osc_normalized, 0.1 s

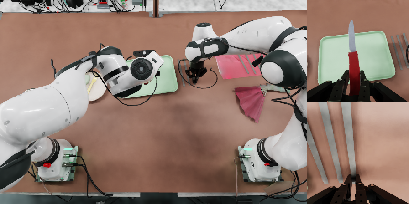R 429 -234 19, -36 -5 -93, 13 -99 0, 11. L 362 56 220, 46 0 -89, 1 -100 0, 27. Camera -97 12 1028, 36 1 -93, 0 -100 -1

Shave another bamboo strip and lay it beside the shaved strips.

[0.000, 0.000, 0.000, 0.000, 0.000, 0.000, 1.00, 0.000, 0.000, 0.000, 0.000, 0.000, 0.000, 1.00]
